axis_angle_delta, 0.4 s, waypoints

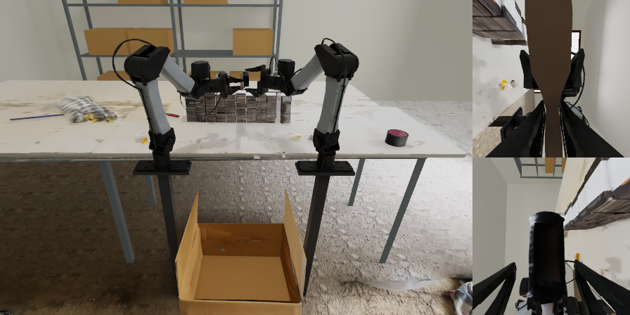R 352 -24 252, 50 87 -1, -1 0 -100, 84. L 281 9 250, 32 -95 -1, 3 0 100, 24. Camera -908 30 560, 87 0 -49, 0 -100 0

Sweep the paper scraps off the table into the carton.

right position: -4.3 -6.8 -1.1; rotation: -0.99 0.09 0.10 13.7; gripper: 8.5
left position: -1.5 11.7 -1.9; rotation: 0.92 0.28 0.27 17.5; gripper: 0.0
